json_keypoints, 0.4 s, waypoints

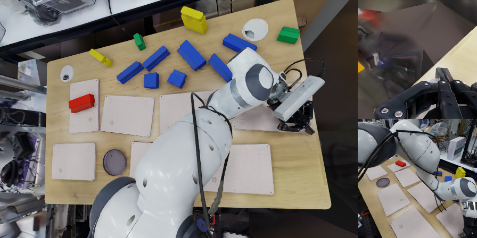R 501 -441 35, -58 -68 -45, -76 65 -2, 2. Camera 459 -199 700, 9 28 -95, 7 -96 -28
{"arm": {"points": [570.4, -359.4, 89.0, 509.8, -448.7, 35.4, 492.9, -434.2, 34.9]}}

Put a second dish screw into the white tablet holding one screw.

{"arm": {"points": [570.5, -363.7, 82.4, 509.6, -453.3, 29.8, 494.4, -440.3, 29.1]}}
